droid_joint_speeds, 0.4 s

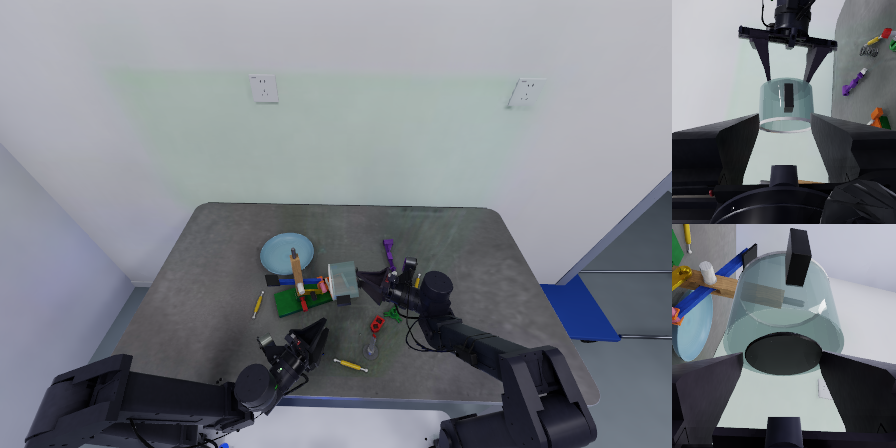R joints 11 84 33 46 -53 71, 330 -98 237, 42 91 0, -19 9 98, 60. L joints -73 77 18 66 -35 -89, 202 -4 230, 79 -61 7, 1 -11 -99, 44. Camera -75 -39 849, 70 1 -71, 2 -100 0

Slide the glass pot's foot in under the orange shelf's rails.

[0.01, -0.02, -0.01, -0.01, 0.01, 0.01, 0.79, 0.00, 0.00, 0.00, 0.00, 0.00, 0.00, 0.50]
